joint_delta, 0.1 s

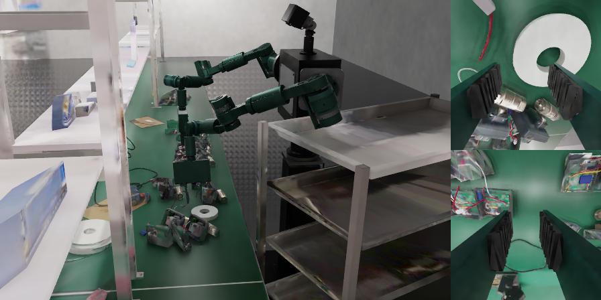R joints -30 56 35 -81 62 102 -130, 465 -300 183, 0 -4 -100, -4 100 -4, 26. L joints -155 -106 -4 29 115 88 31, 429 113 67, -5 25 -97, -100 7 7, 48. Camera 473 1775 891, -10 -93 -34, -99 10 0

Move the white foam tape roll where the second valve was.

R500500500500500500500499 L492509459525527530498501
